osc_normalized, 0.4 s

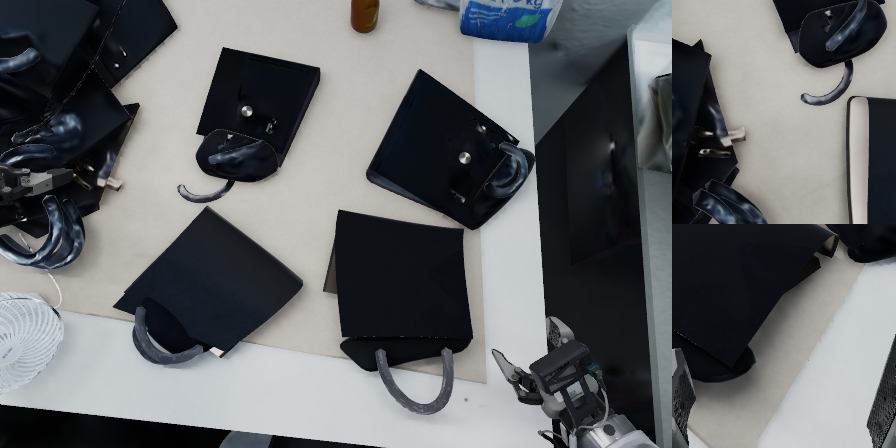R 323 -256 186, 74 50 -45, 59 -80 8, 86. L 460 434 343, 75 -33 -57, -41 -91 -1, 121. Camera 240 8 909, 29 4 -96, 14 -99 0

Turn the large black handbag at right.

[-0.123, 0.037, -0.030, -0.185, 0.168, 0.365, -0.05, 0.000, 0.000, 0.000, 0.000, 0.000, 0.000, -1.00]
